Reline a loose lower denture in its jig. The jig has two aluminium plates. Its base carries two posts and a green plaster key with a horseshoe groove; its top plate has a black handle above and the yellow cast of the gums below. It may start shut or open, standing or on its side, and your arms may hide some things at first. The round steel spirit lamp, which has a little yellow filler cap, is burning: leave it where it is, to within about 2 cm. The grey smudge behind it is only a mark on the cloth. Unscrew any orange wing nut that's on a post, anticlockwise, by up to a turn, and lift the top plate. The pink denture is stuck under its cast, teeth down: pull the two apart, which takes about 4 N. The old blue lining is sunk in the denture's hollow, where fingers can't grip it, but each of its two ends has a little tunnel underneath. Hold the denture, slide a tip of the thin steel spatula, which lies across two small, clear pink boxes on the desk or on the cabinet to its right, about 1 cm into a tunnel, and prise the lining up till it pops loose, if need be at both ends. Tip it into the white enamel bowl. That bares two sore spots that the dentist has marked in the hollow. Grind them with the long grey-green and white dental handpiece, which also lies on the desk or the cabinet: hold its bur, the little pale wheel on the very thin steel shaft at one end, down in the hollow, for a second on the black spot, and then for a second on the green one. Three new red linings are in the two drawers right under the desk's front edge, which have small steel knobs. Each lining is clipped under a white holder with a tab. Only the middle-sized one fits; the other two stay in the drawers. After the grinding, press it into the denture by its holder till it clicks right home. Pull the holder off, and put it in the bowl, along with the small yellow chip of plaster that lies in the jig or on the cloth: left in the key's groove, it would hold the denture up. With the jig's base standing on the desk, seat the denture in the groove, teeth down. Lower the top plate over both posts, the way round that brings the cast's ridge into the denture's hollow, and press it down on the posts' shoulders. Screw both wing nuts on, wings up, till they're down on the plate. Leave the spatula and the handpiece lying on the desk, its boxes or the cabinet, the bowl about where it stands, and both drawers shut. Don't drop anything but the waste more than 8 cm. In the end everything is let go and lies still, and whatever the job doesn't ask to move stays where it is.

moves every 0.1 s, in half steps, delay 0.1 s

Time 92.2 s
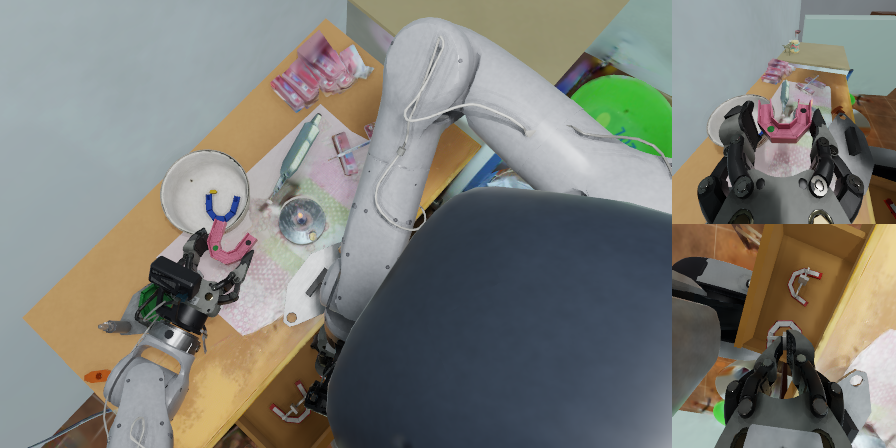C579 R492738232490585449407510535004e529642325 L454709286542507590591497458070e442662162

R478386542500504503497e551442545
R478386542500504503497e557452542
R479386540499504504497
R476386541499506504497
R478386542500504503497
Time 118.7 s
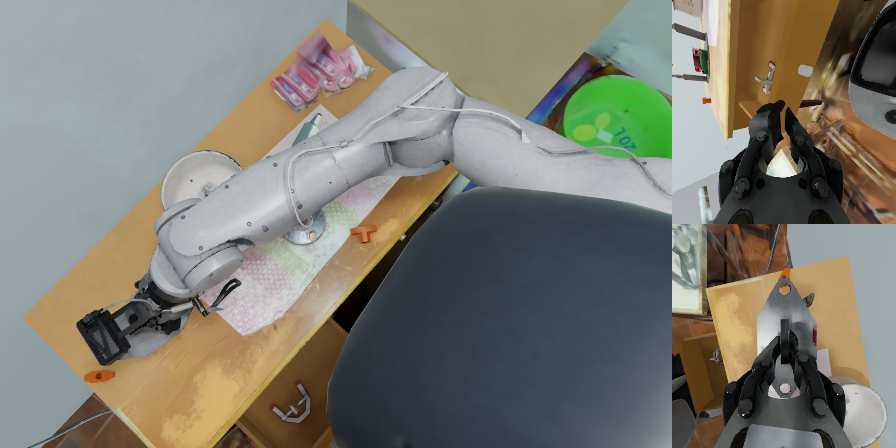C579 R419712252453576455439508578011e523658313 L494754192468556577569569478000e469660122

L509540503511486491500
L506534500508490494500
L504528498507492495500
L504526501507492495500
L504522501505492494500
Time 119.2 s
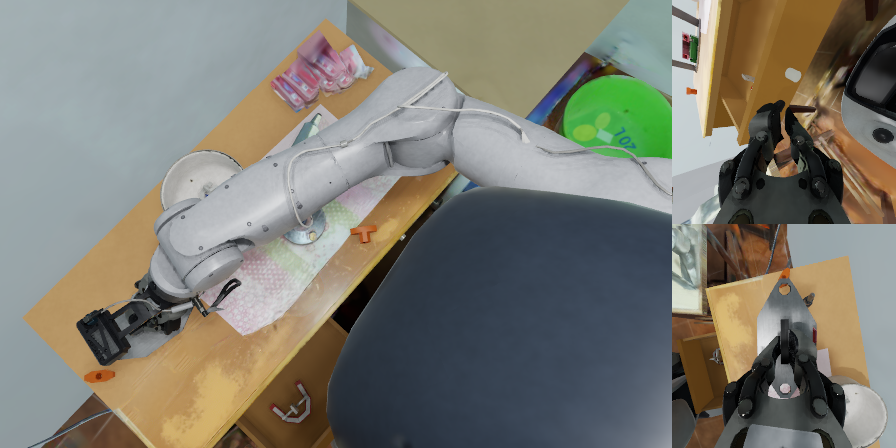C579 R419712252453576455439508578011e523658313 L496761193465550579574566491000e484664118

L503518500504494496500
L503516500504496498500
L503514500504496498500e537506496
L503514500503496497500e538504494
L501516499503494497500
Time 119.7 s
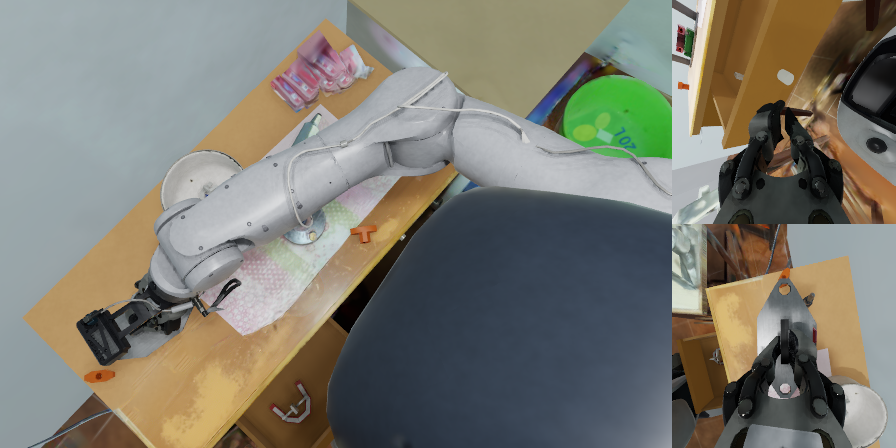C579 R419712252453576455439508578011e523658313 L497765194464547580577564497000e491667117

L501512499
L500506497512484478500
L500502497522472458500e535490489
L499502499526466448500e549486485
L495502490527458441500
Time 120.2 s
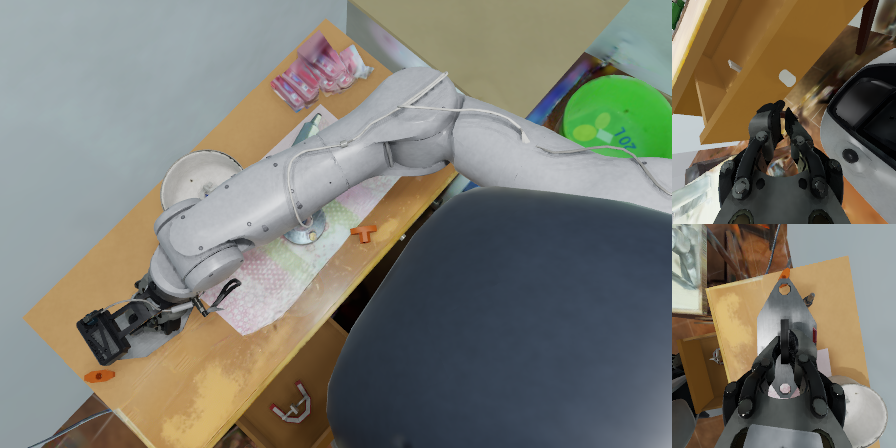C579 R419712252453576455439508578011e523658313 L498767195462546581590539519000e498667117

L495500493530458441500
L497498497530460444500
L498502496516476468500
L497502494501494493500
L500502497
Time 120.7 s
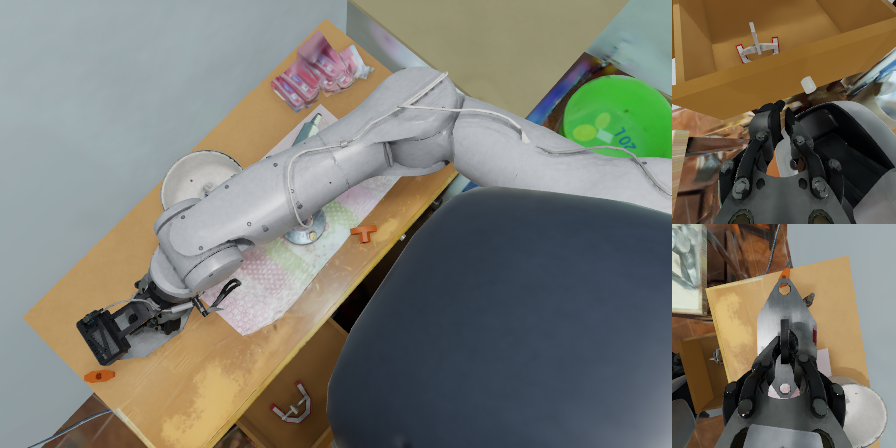C579 R419712252453576455439508578011e523658313 L497768193459545579589500546000e503666115

hold
hold
hold
R487502520 L485502513
R473506538 L469500528
R464504551 L462496535
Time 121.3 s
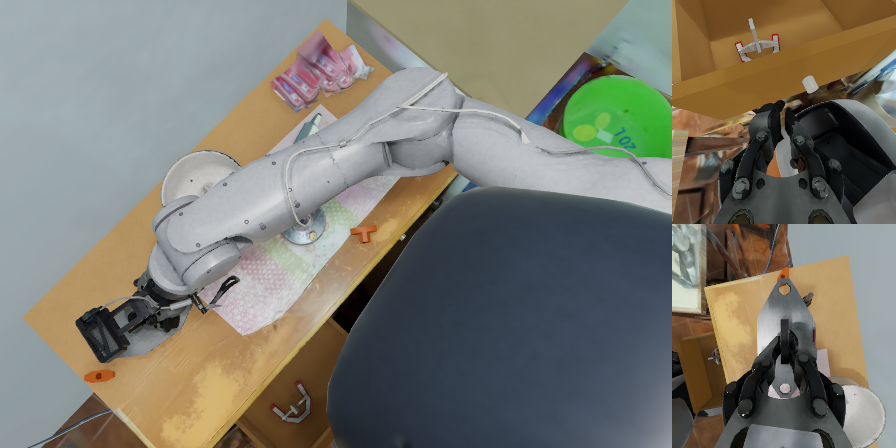C579 R417713256453576455438508578011e522658313 L494768196459547579589500546000e502666116

R464502551 L464498532
R477510531 L459498538
R490518510 L447496546
R501528496 L442494550
R503538497 L442494550
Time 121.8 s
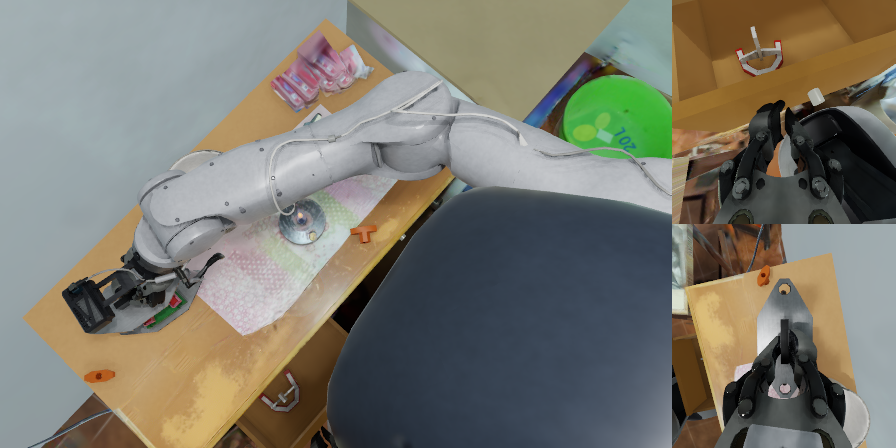C579 R412716262452575455439508579011e521657311 L485768204460547578589499546000e498669117

R503534500 L442494550
R503526497 L441494549
R503518497 L441494549
R503516497 L442494550e494520516
R501516499 L442494550e495520517
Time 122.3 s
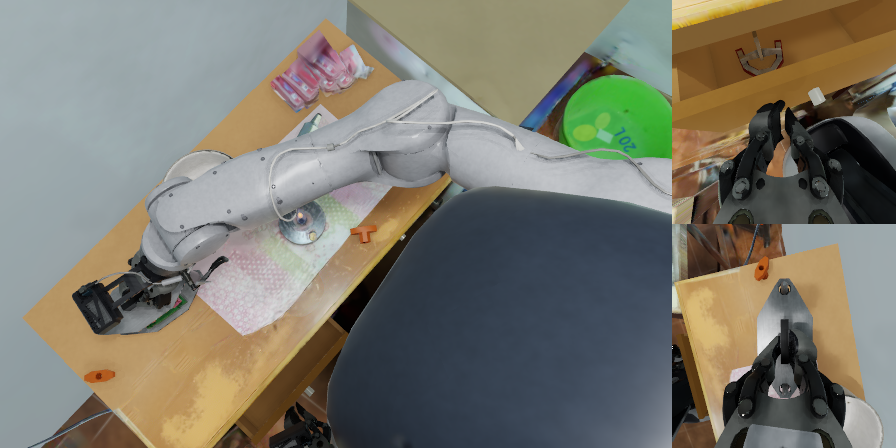C579 R412722262452576455439508579011e521660309 L473769215460547579589499546000e494672121

R501516499 L444492549
R501510499 L451492541
R501504499 L459494536
Re503510497 L471496522
Re503510497 L481496515
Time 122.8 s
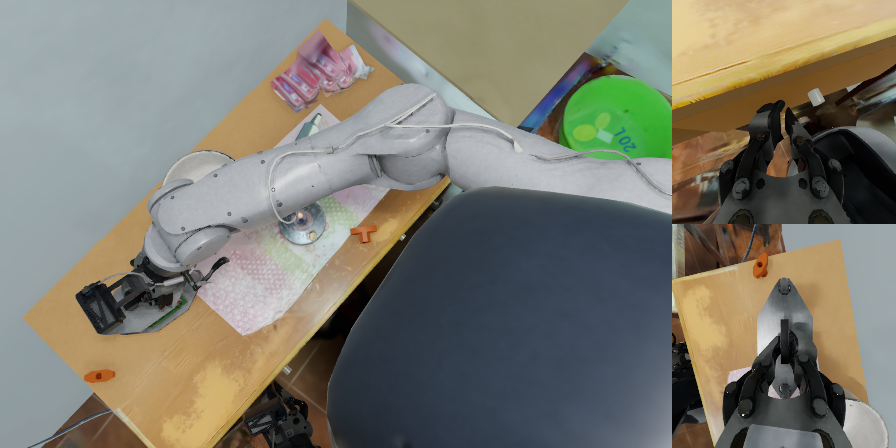C579 R412724262452576455439508579011e521660309 L464768224460546579589500546000e492676124

L485498510
L485498510
L497486492
L506476476
L513478468
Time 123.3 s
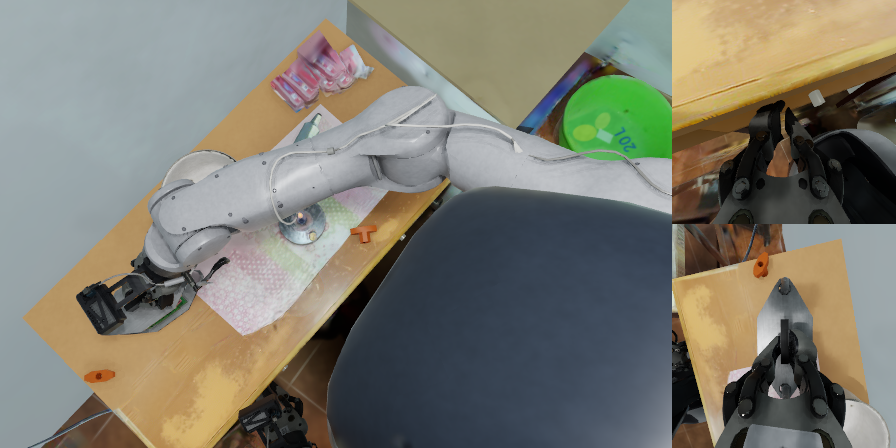C579 R412724262453576455439508579011e521661308 L462765223459545579589500546000e492675124

L513490480
L508490486501500499540
L506488484501498499540
L509490481500500500535
L508492486500500500515
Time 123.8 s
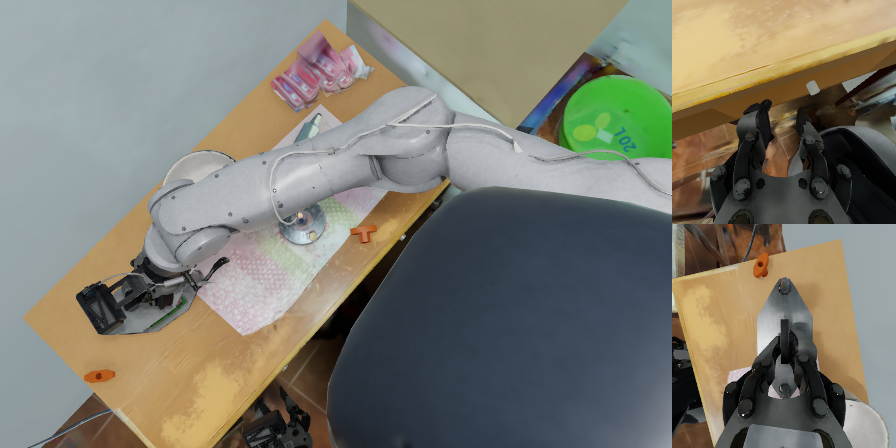C579 R412724262453576455439508579011e521661308 L465763218459545579589499546040e491670120

L505494488500500500505
L504492490
L505492488
L505494488
L504496493
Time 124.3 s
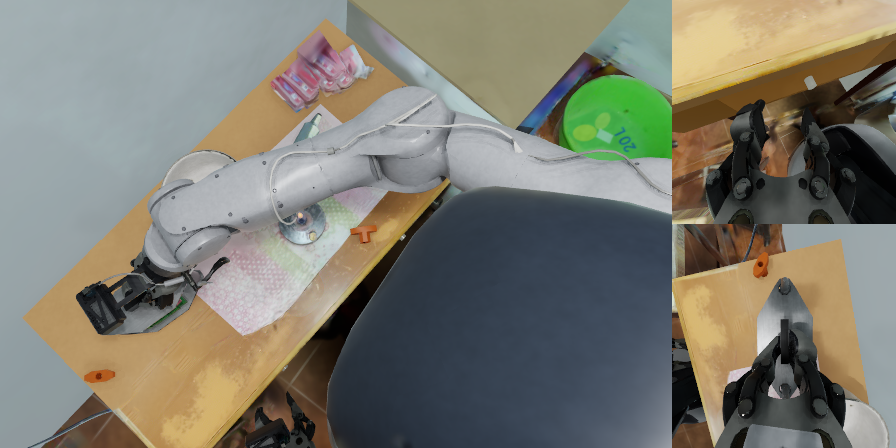C579 R412724262453576455439508579011e521661308 L466761216459545579589499546045e491668118

L501498496
hold
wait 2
R500508500 L502476504489508506500
R500516500 L506452508478516512500
R501520501 L510438512476520514500
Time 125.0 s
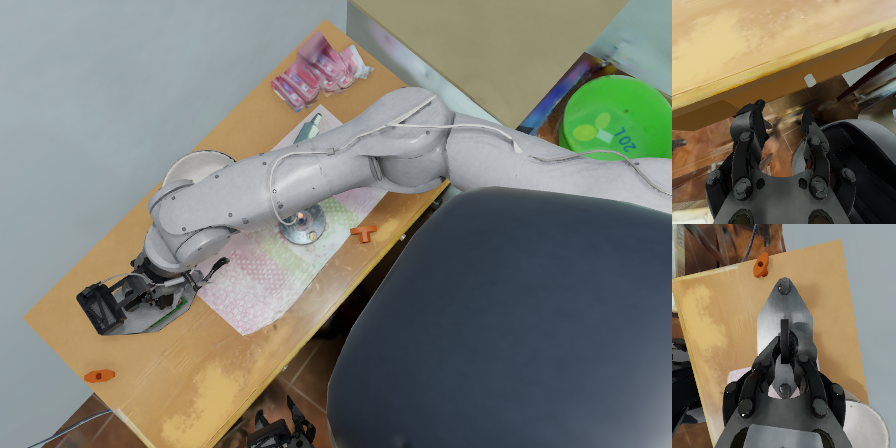C579 R412724262452575455439508578011e521662308 L466758215460549577590505543045e488665117

R501520501 L513440512476520514500
R501514501 L508442512476520514500
R503510503 L503444514476520514500
R501506501501500499523 L492450514476522514500
R501506501501500499523 L485454513478522512500
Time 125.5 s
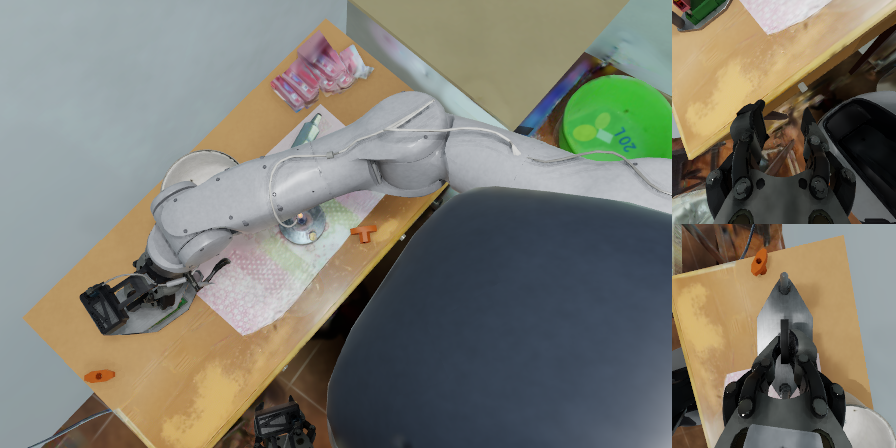C579 R412727262452575455439508578012e521663307 L468744218466562571594525523045e477654115

R501506501501500499517 L474464514478522512500
R503504503 L465470514478522512500
R506472503499504499500 L458478513481520512500
R511442502498504496500 L458482513483520512500
R504434504496504499500 L464488510488514510500
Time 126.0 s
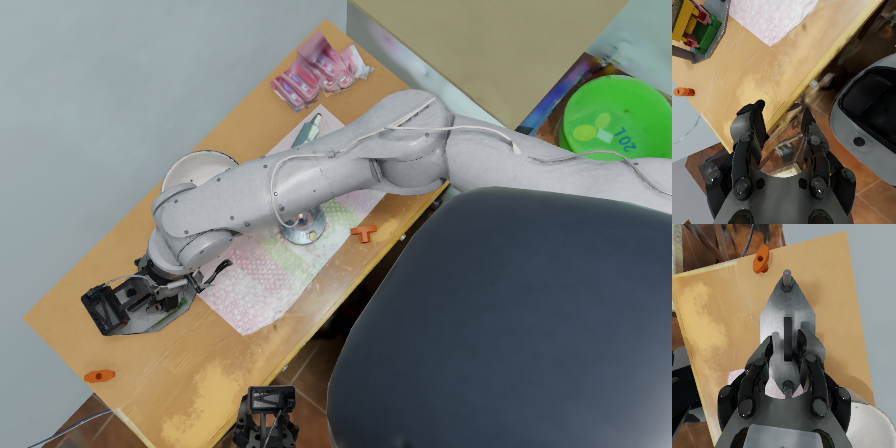C579 R414725262454576455440510579032e522662308 L462738220474574562594535498045e468648117

R520452511493512493512 L452490510486516509500
R543468513488520483512 L444496511481524509500
R554472512485522481518 L423494513478526512500
R560478512482524481512 L421494514478528509500
R564482516482526478517e545526531 L420492516481528509500
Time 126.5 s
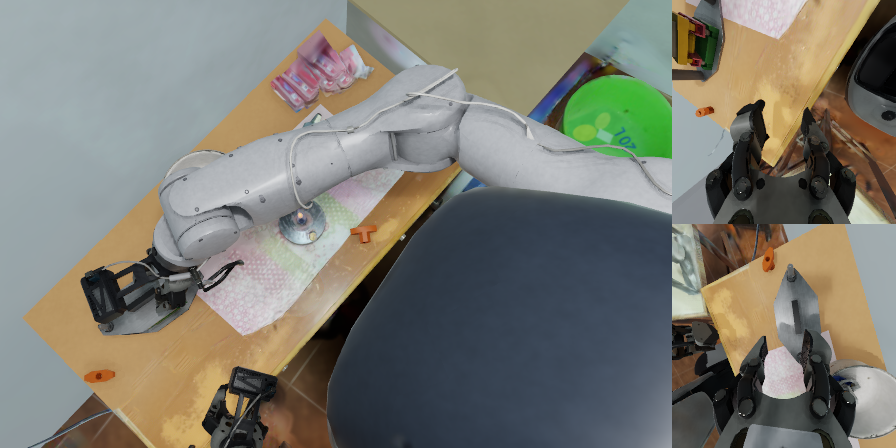C579 R423715263457578455453524585050e527661316 L450737222481583553588538471045e464649120

R569484520484526477511e545526528 L423492516482528508500
R564486519482526478511 L430494514483524506500
R562492522485526478506 L434492515486522506500
R557496523486526479500 L440494512487524505500
R555496523488524481500 L440496512486524503500
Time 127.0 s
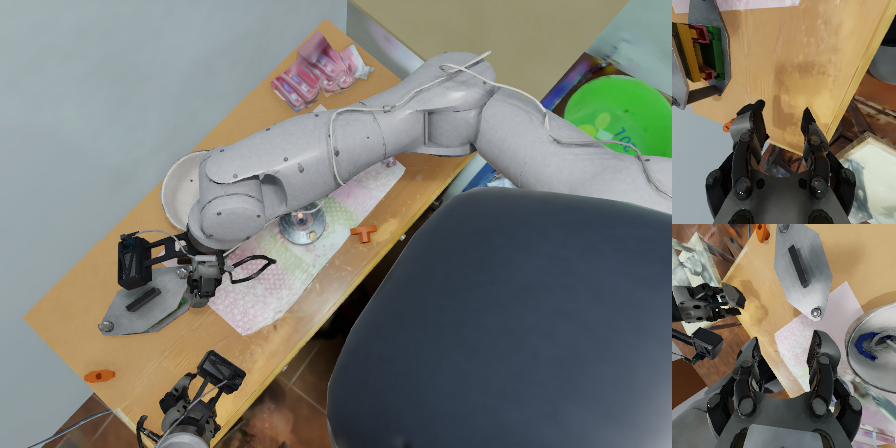C579 R441713269463580453484544588068e538666323 L433737225491591541573534441045e458655128

R558498526489524479500 L437498512485526502500
R559500527488526478500 L437496515486526503500
R561500529488526478500 L435494514486526503500
R559502530489526479500 L440496512485526502500e431446554
R558502532489526479500 L442494509486522503500
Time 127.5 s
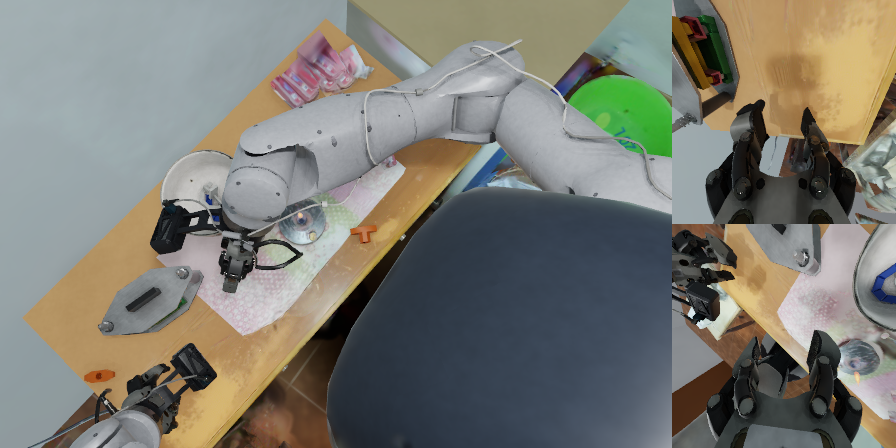C579 R456714274468582453510553584068e547668328 L422737228499595531558526423045e452657137

R559502530491526478500 L445494501487520505500
R559502530492528476500 L452494502489518503500
R561502529491528478500 L455496505487518502500
R562502530491528478500 L446496505485522502500e459442565
R563504532492528476500e549482524 L441496505483526503500
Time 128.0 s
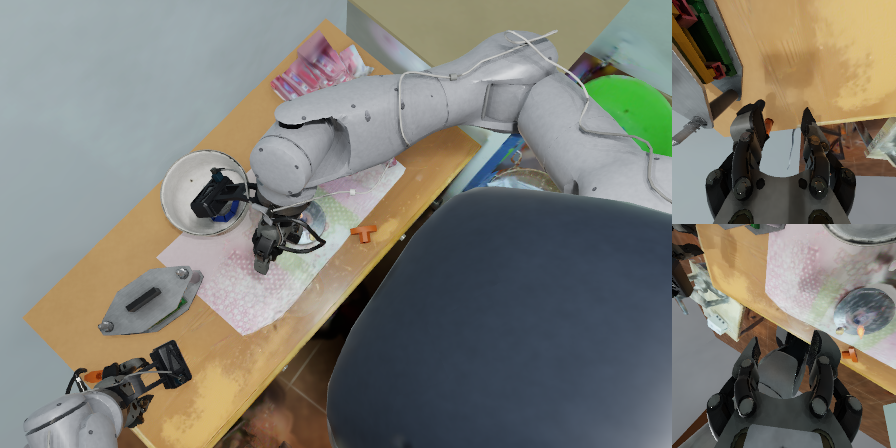C579 R472715281474584453541554573068e558667333 L412737229504598520542517411045e439644150

R562502530495528476500e545442542 L432494505482528505500
R562504536498528476500 L432494508482530502500
R557508545502528477500e532378548 L431494507482530505500
R556510546502528477500 L429494505482530505500
R551516542502526477500 L456496503489516503500e494472565
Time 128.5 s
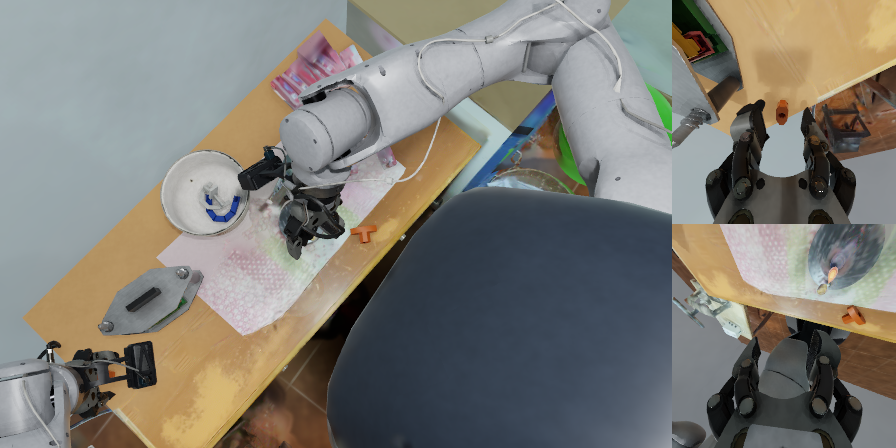C579 R489717287481586453571545554068e568649342 L396737232507600503513502401045e433634169

R548520534499528477500 L479496499494502503500e497476533
R549528529501528476500 L491498495
R548532528501528476500e509458505 L494498497
R543540524501528476500
R539546523501528476500
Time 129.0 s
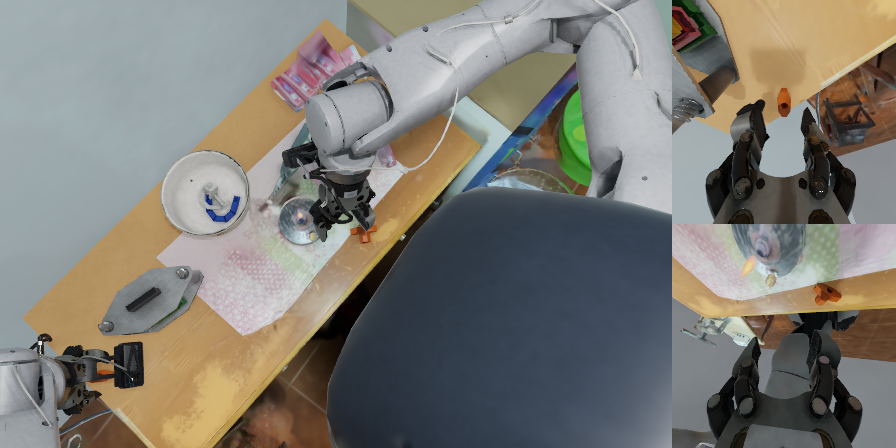C579 R501723292487588455588531535068e571638344 L394736231505600500512500401045e432631176

R536548517501526476500e494496500 Le500482511
R530544514502520480500e492494500 Le499480513
R519532509502516486500 L496498496
R509518505501510493500
R510516504500506494500
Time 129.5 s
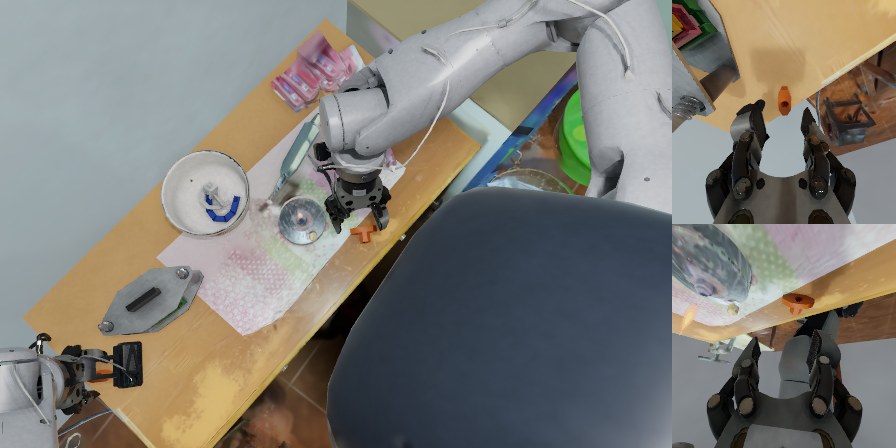C579 R509733295494590457597515517068e570636344 L393736232505600500512500401045e432629178

R512518505500508492500e482478499
R512518505500510492500e476472499 Le499482516
R507512510503506494500 Le501480517
R505510507501504496500 L497498497
R504510504501506496500
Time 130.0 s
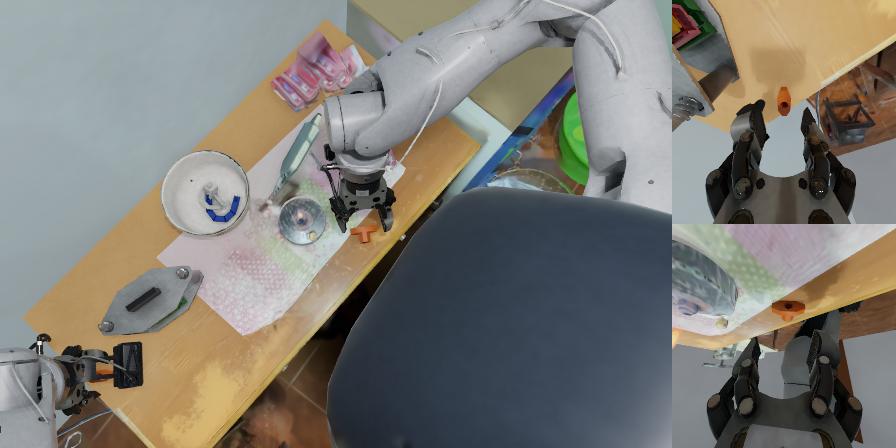C579 R511736296496590457599510511068e568634344 L393736231505600500512500401045e432627179

R506512503500506494500e476476497
R509512503500506494500e469468496
R505506510 Le502484515
R500502506 Le501484514
L497498497
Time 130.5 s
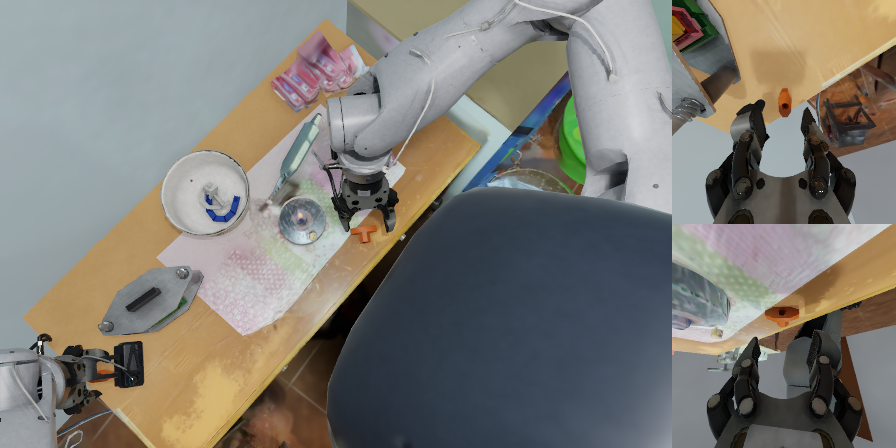C579 R513739296498590457600506507068e564631344 L394736231505600500512500401045e432626181

hold
hold
hold
hold
hold
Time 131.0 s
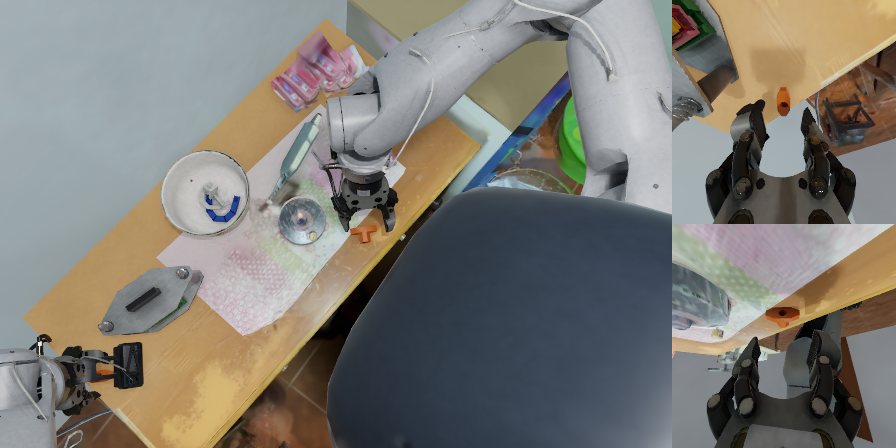C579 R513739296498590457600506507068e564631344 L394736231505600500512500401045e432626181

hold
hold
R496528499 L496528502
R494556497500498500500 L492556500
R503554494 L498556496
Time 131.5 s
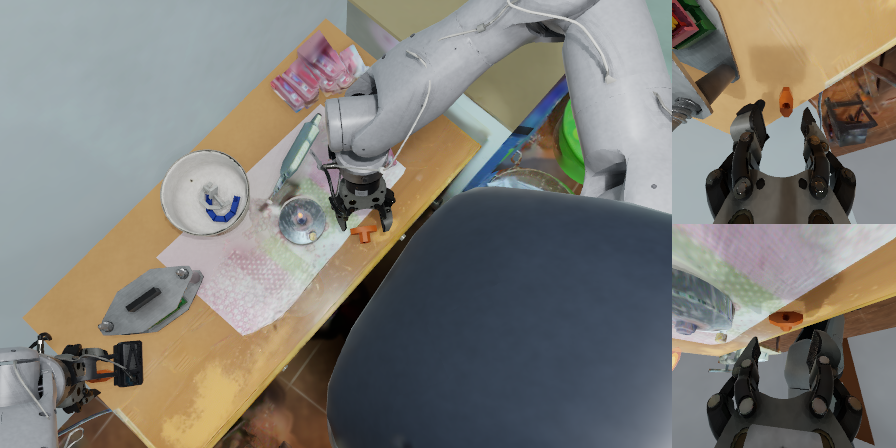C579 R511744297497591458600507507068e562632343 L392741232505600501512500401045e432628183

R507540495e467506491 L501538496
R504520498499500499460e477496495 L500518500500500500460
R504506501500498497460 L499508499500500500460
R500500500500500500460 L499502499500500500469
R501500499500500500460 L501502499500500500480
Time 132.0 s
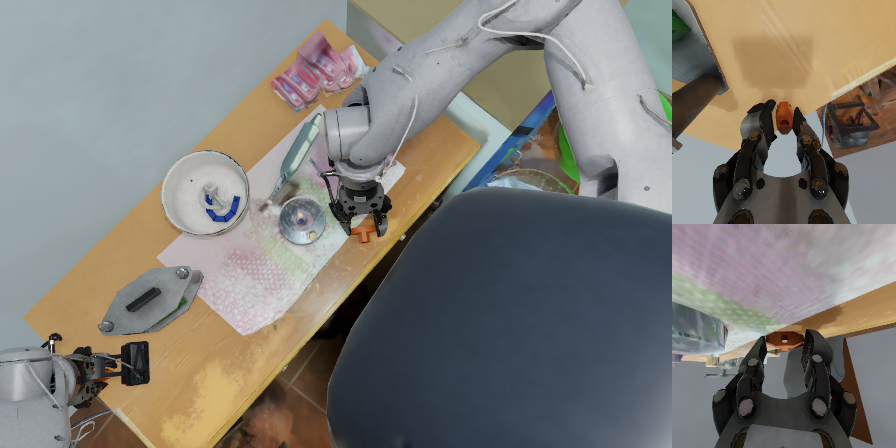C579 R512749296498590457600506507049e557634342 L392746232505600500512500401021e433632185

R501498499500500500460 L501502499500500500480
R501498499500500500460 L501500499500500500480
R499472499 L500472500
R497444497502500504490 L500444500500496500490
R473446491509498517490 L493438510501484501490
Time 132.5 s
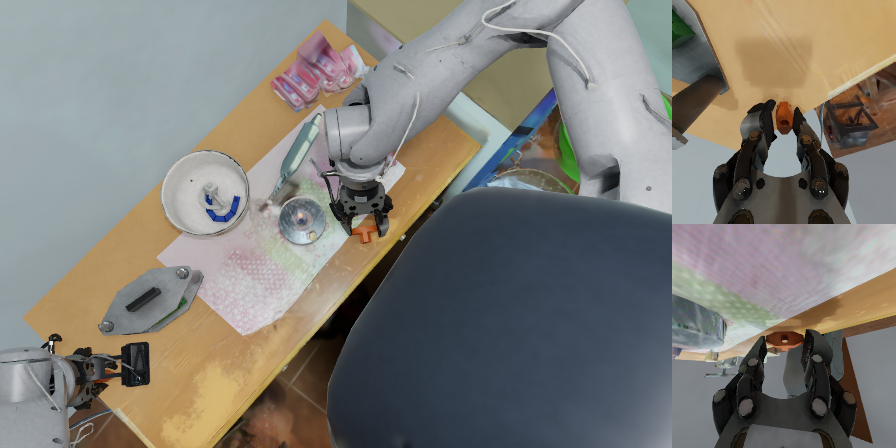C579 R512745296498591458600506508049e558632342 L393743231505600500512499401021e433630184

R454458482515498528490e510466501 L492446517501474501490
R447466472517498535490e503474500 L495452520501470501490e500470506
R451470471518496533490 L494452521503466500490e502468510
R454472468518496533490 L492454517500468500490
R448470468518496533490 L492454517499468501490
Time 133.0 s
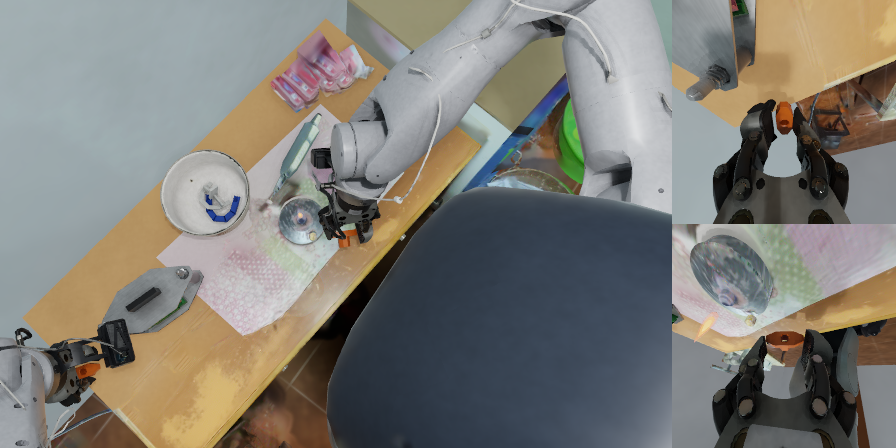C579 R500737292474592471595530511049e560626343 L392730235505600501537499407021e433623183

R449474467518494533490 L492454520501466501490
R446478467520494535490e479520497 L494456521501468501490
R452486464522496532490e469530493 L495462517499470501490
R452492461521498530490 L496466516500472503490
R452498458519496529490 L498468517500470503490
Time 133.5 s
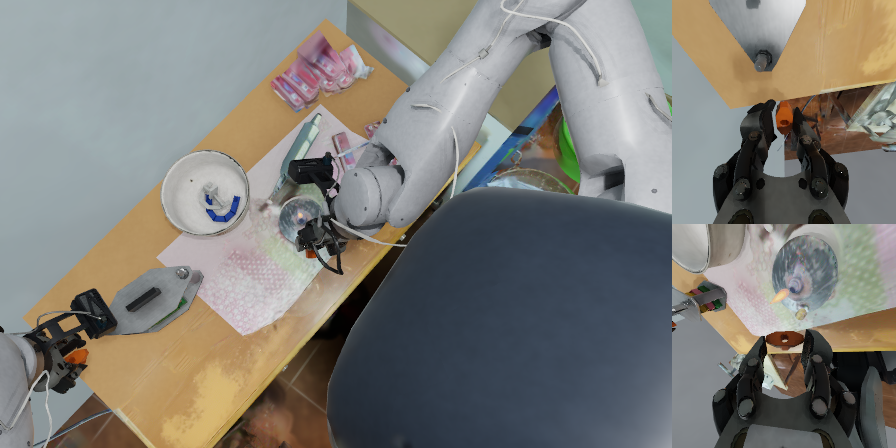C579 R484731286444583491580556522049e553631341 L391720240504600503565500424021e434615188

R452504461522496529490 L505470521500468500490e511468529
R452510461522496529490 L512474528500466500490e516466539
R452514458524496527490 L511478526497464503490
R452522461527498527490 L521488530497464503490
R453526459525498526490e440578444 L525496532499466501490
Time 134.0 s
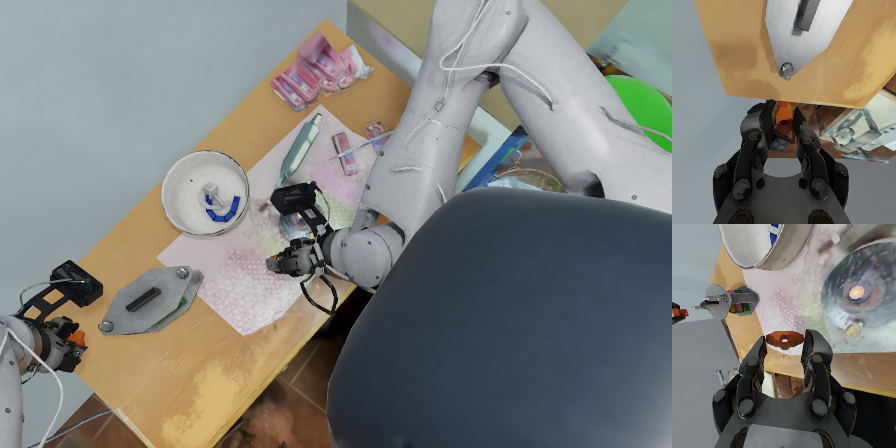C579 R471732281426566507564568536049e540640334 L393715246503600505585500447021e437610194

R459528462522498523490e453576445 L528500529499472499490
R463524466519500521490 L522500523499476499490
R469520471515500516490 L519500521499480501490
R484514479509500508490 L510500510499490501490
R487510485507500507490 L504498504500480500490e495504493
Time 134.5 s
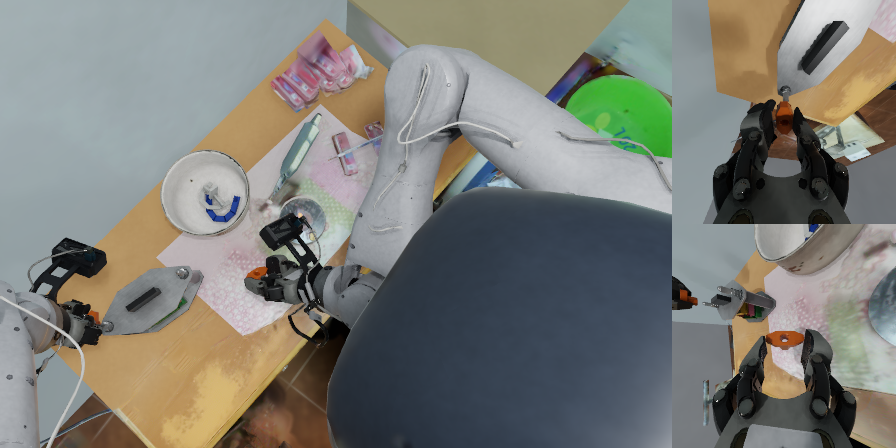C579 R461737275415549518551571549049e529655321 L399715252502600505595500468021e439608199

R485508486509500508490 L500498500500466500490e494506489
R485510486509500508490e499532480 L504500501501468499490
R488508486506498508490e502530486 L503500500501474499490
R490506490503500506490 L501500499500478500490
R490504490506500505490 L500500500500478500490
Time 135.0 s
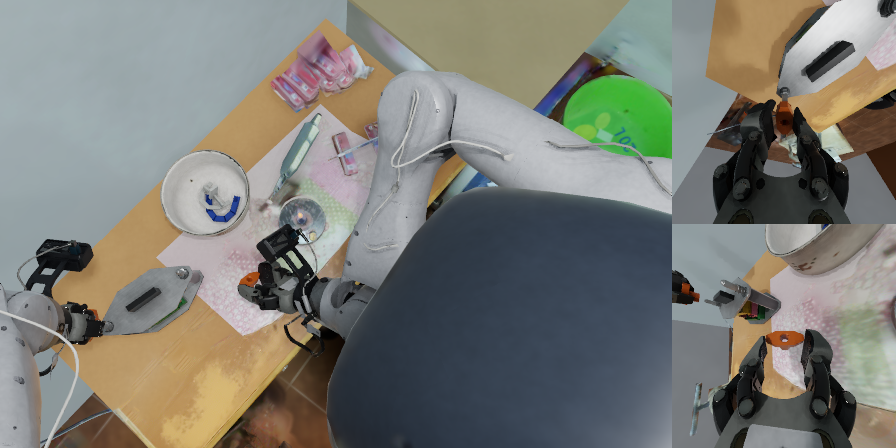C579 R457738273412542521546571553049e527660317 L398715252500600505600500492021e438609198

R490504490506500505490 L501498501501478499490
R491506489506500505490 L501498501501478499490
R494504492e510524495 L500500500500488500490
R498502493541478489490e495502493 L501500499500452500490
R501502501580460476490 L501500499500406500490
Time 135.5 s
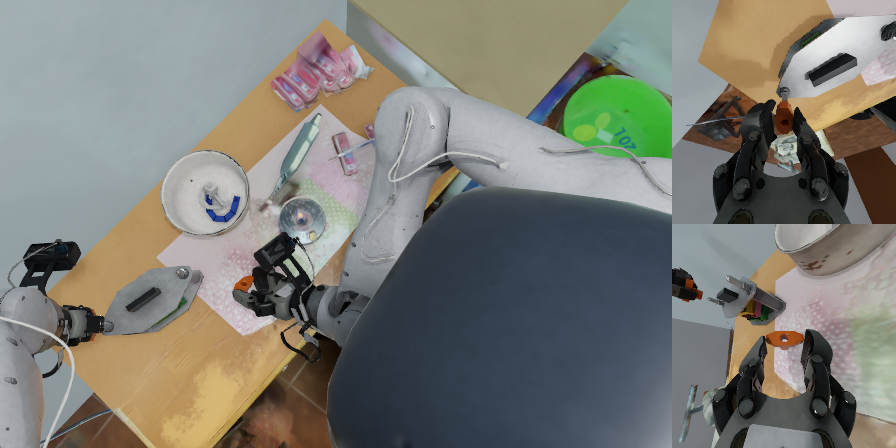C579 R455739272410538522543566562049e526662313 L398715252499600505599501515021e438609197

R497496497592452474490 L506500500500394497490e486522474
R495494493592450474490e453454465 L506500500500396497490e485528469
R493494493553468487490e472470477 L509500505504394496490
R494494495513490498490 L503500506504396498490
R497496497 L503500503503398500490
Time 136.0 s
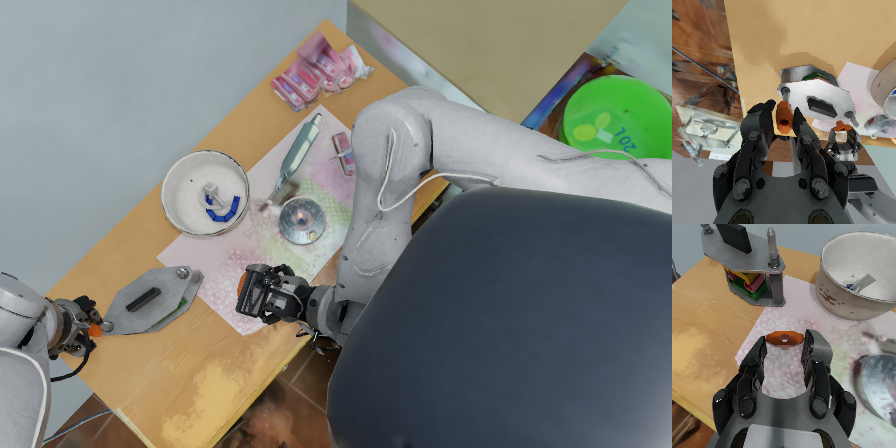C579 R455737272411543518523506597049e518655308 L398715250495600501542501591021e435613193

L506502503501402499490
Re488488486 L509500505503422497490
Re485486484 L509502505503438497490
R498496496 L496496496499436501490
L493496493497428503490e514466526
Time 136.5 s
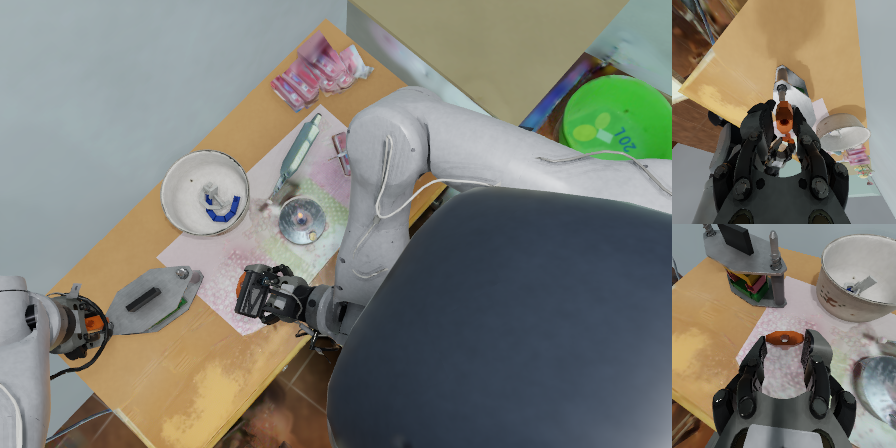C579 R454737271411543518523506597049e517653307 L401716251496600500470499595021e435614191

L495496493497452500490e509480517
L497498494497478500490
L496498499
L497496500
L497496503
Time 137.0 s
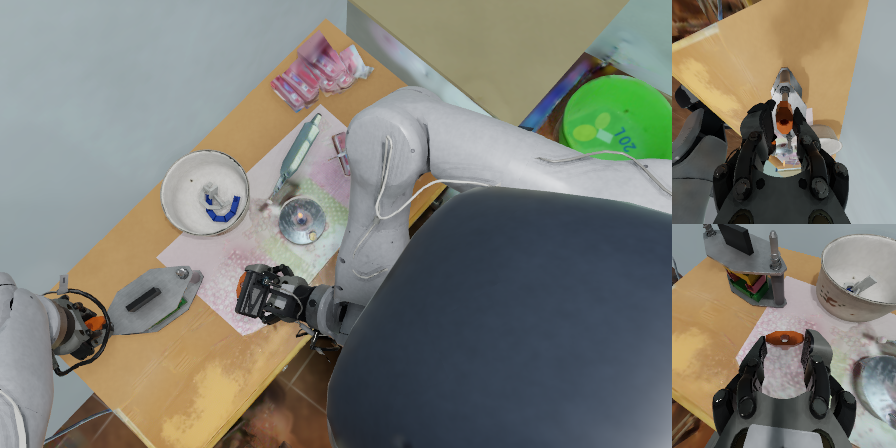C579 R454737271411542518523506597049e516653306 L401715250496600497446500584021e436611194

hold
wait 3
R500516500 L500506500
R499532499 L501514499
R501532499 L503524497
R501524499 L501530499e510500528
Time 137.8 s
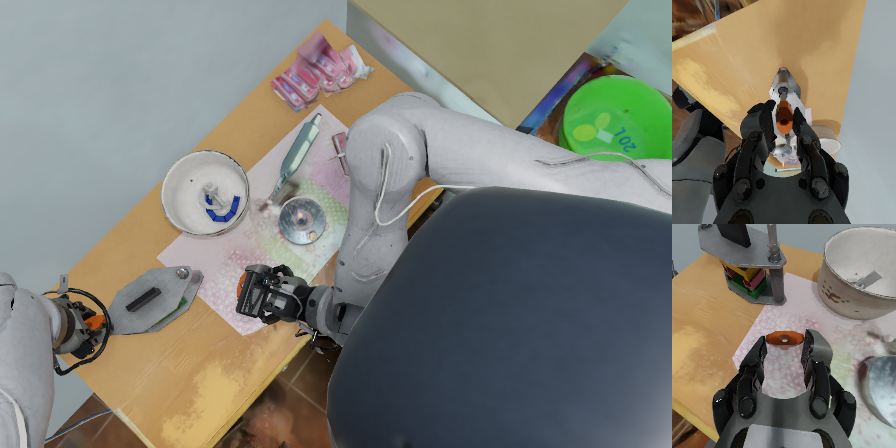C579 R454740272411542518523506597049e516654305 L400717250496600498446500584021e436611195

R501512499499500499520 L501534499e511500535
R501506499499500499520 L497532494
R500502497500500500517 L500526494
L501524496
R524484492 L501516496500524500490e506500520
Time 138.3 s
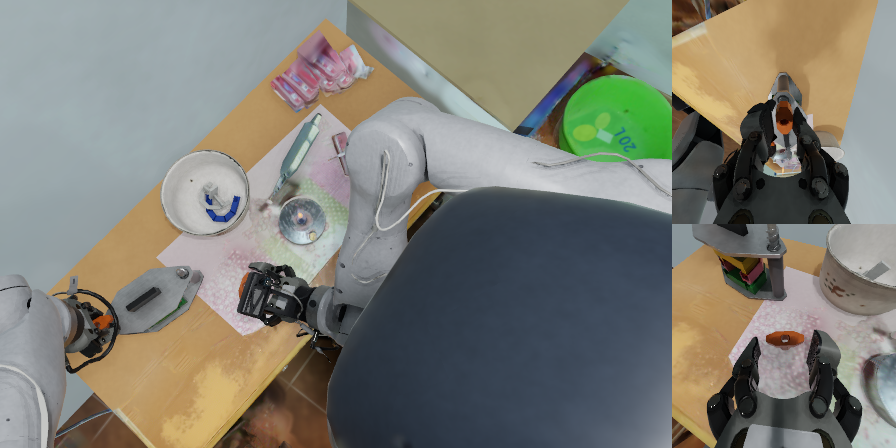C579 R454743271411543518523506597068e517655305 L400723250496600498446499584021e438613200

R548468487500496500500 L504516496499548501490e509494522
R557466485 L507512490496552502490
R556474495500490497500 L505508491496572499490
R559484498499480499500e505474524 L505508491496594499490
R564490505500474500500 L505510491496602499490
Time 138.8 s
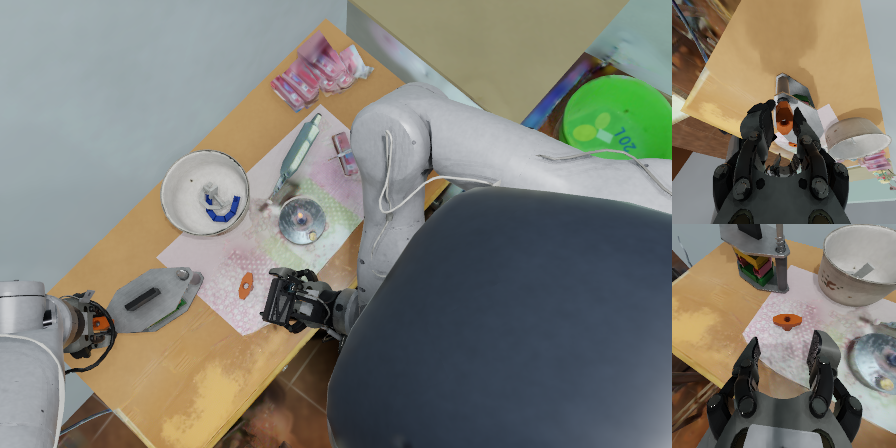C579 R467736268410543509514507599068e518653310 L399724251494600502505498600021e439612203

R567492507503474500500 L505508491496604499490
R565494509503474500500 L507506493497604500490e499506499
R565494506501472499500e524486539 L504506493497602500490e494508492
R565494509501472499500e531488546 L504506496499602499490
R568496514501476499500 L504508496499602499490
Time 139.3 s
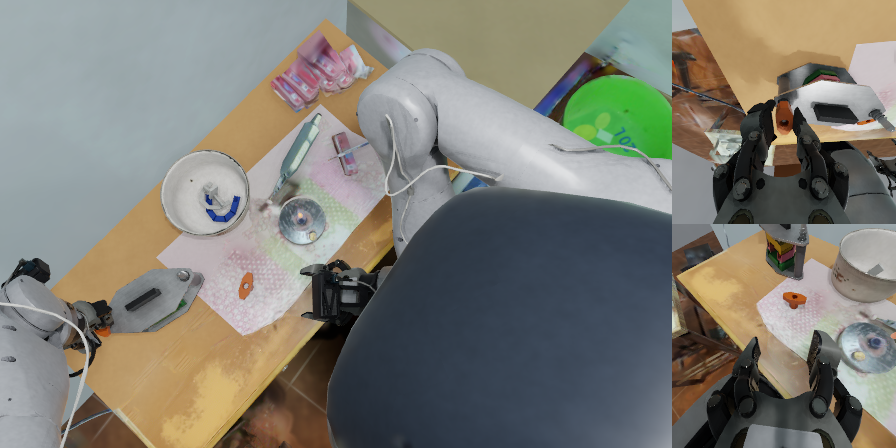C579 R481733267410542488490507599068e521647315 L398725251496600505581500559021e440611205

R567498510501474499500 L504508496497602500490
R560496506503474500500e525488532 L506508497497592500490e497506497
R538498506503484500500e534496537 L506506497499560499490e493508490
R516502515 L507508498500562497490
R505500507 L506508500499586499490
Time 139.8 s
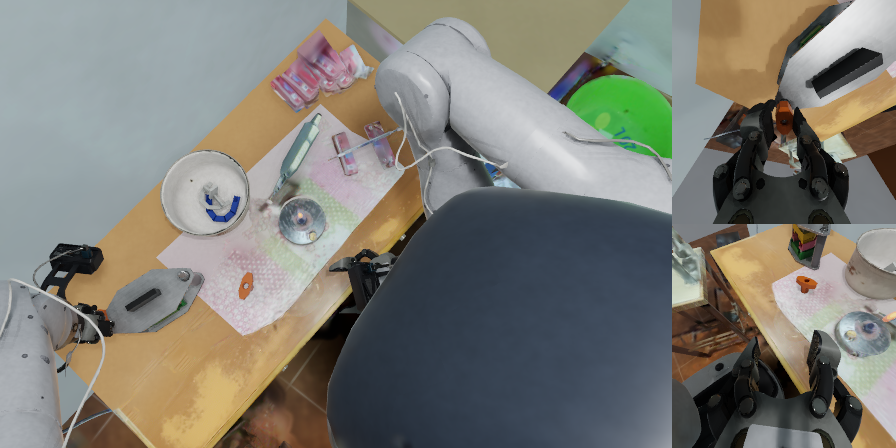C579 R494732268414542471471506596068e527645323 L398725252501600505597500476021e440612206

Re523504522 L506508500499588499490
Re531506526 L507508498500582497490e488512481
R499500504 L507508498501578499490e486512476
L508508500500580497490
L510508498499588499490
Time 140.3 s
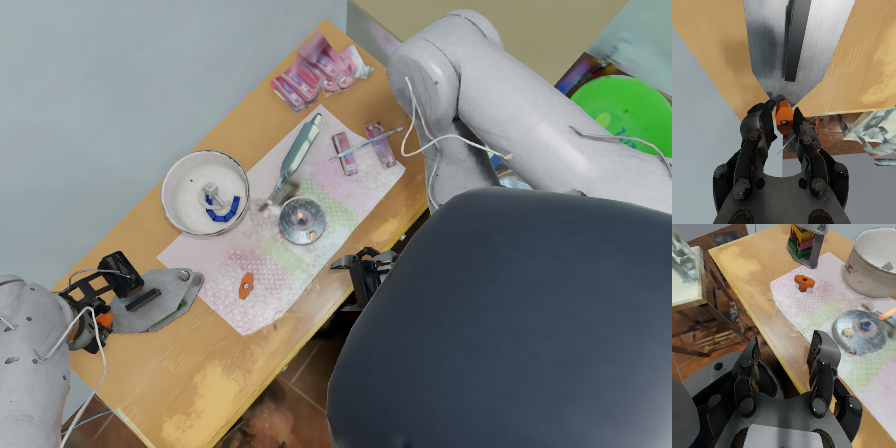C579 R495732268414542472472506596068e530646326 L399725253503600503553501415021e440613205

Re525506520 L510508498500596497490
Re529506522 L508508497500608497490
R499500507 L511508494496610499490
L510508493496606499490
L510508493496604499490
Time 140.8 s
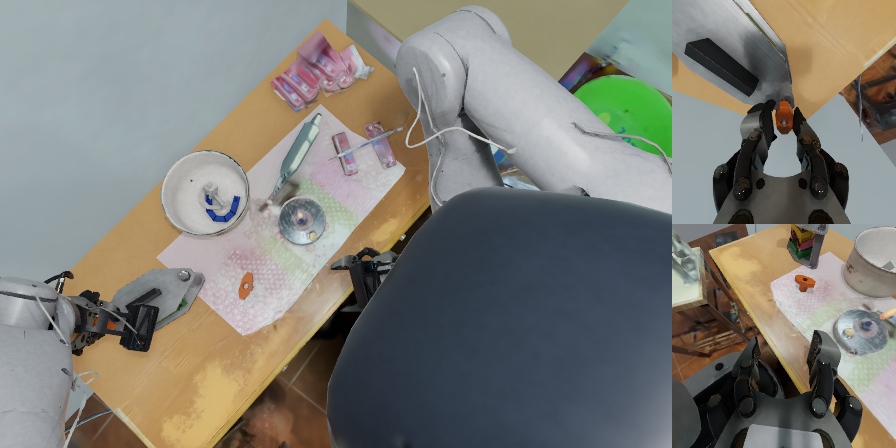C579 R495732268414542472471506596068e533646328 L400725253504600500462501408021e441612207

L508508491496604499490
Re517504513 L508508491496604499490e501500501
Re516504512 L507506490496558499520e497504494
L505506494499512499520
L506506497499500499517
